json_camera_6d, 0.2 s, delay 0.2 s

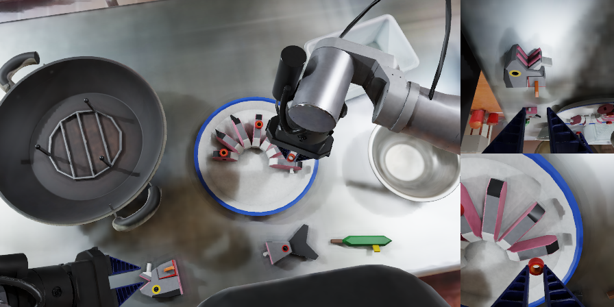R 127 6 797, -1 30 95, 94 33 -10, 17. L -173 227 710, 52 11 84, -27 -92 29, 25. Camera 838, 0 -31 -95
{"right": {"position": [0.127, 0.006, 0.797], "rotation": [0.349, -0.892, 0.287, 0.937, 0.334, -0.101], "gripper": 0.017}, "left": {"position": [-0.173, 0.227, 0.710], "rotation": [-0.807, 0.384, 0.449, -0.275, -0.917, 0.290], "gripper": 0.025}}

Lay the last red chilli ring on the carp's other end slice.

{"right": {"position": [0.126, 0.011, 0.809], "rotation": [0.349, -0.892, 0.289, 0.937, 0.333, -0.103], "gripper": 0.000}, "left": {"position": [-0.173, 0.227, 0.710], "rotation": [-0.807, 0.384, 0.449, -0.275, -0.917, 0.290], "gripper": 0.026}}
